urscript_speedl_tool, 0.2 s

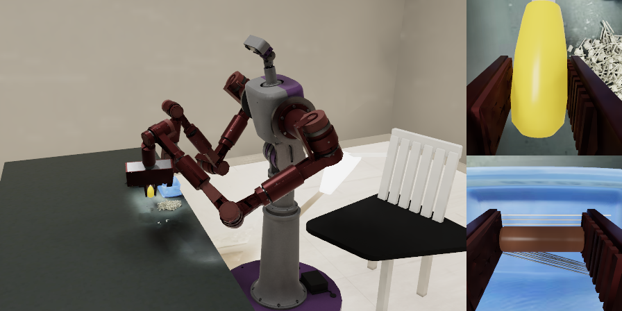R -263 781 1816, -15 99 -6, -34 0 94, 39. L -306 751 1658, -10 87 49, 98 -1 21, 25. Base. Camera 820, 0 34 94, 100 0 0

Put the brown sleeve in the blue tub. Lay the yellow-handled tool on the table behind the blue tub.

speedl(in_tool([-0.012, 0.000, 0.063, 0.01, -0.09, -0.01]), a=5) # right
rq_move(169) # right
speedl(in_tool([0.000, 0.000, 0.000, 0.00, 0.00, 0.00]), a=5) # left
rq_move(219) # left
set_base([0.000, 0.000, 0.00])
